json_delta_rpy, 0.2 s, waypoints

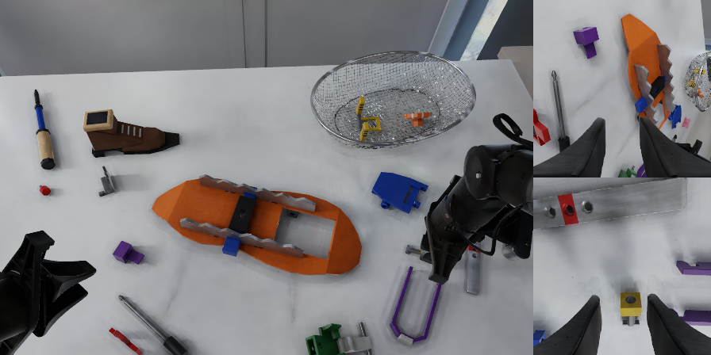R 361 -269 29, 4 3 -100, -91 42 -2, 35. L 276 209 150, 56 -48 -67, 51 -43 74, 27. Camera 83 -6 643, 56 -2 -83, -3 -100 0

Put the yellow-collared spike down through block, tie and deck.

{"right": {"position": {"x": -4.0, "y": 2.0, "z": -11.1}, "rotation": {"roll": 0.1, "pitch": 0.6, "yaw": 0.5}, "grip": 0.34}, "left": {"grip": 0.26}}
